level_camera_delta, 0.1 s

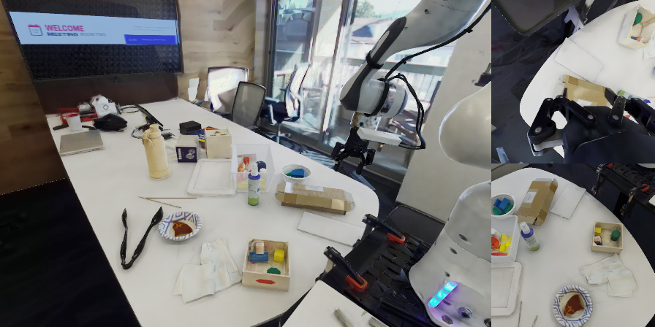R 376 439 781, -18 97 -15, -98 -20 -9, 87. Camera 642, 1 46 89, 100 -2 0

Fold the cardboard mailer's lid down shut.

R501496501499500500499
